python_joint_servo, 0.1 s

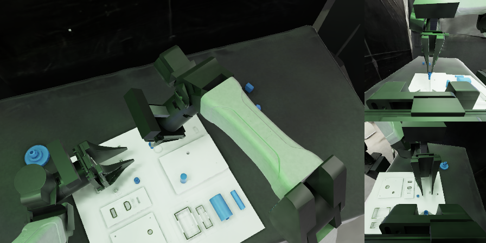R joints 18 128 123 -71 -43 -74, 422 -19 128, -5 70 -71, 99 11 4, 10. L joints -5 118 54 63 71 1, 420 54 96, 24 -97 -1, -97 -24 0, 32. Camera 166 9 772, 40 -15 -90, -32 -95 1
right.servo_j([0.320, 2.229, 2.142, -1.243, -0.752, -1.286])
right.gripper.move(0.010)
left.servo_j([-0.080, 2.068, 0.951, 1.091, 1.247, 0.022])
left.gripper.move(0.032)

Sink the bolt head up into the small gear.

right.servo_j([0.325, 2.237, 2.140, -1.284, -0.768, -1.300])
right.gripper.move(0.005)
left.servo_j([-0.135, 2.036, 0.930, 1.075, 1.222, 0.005])
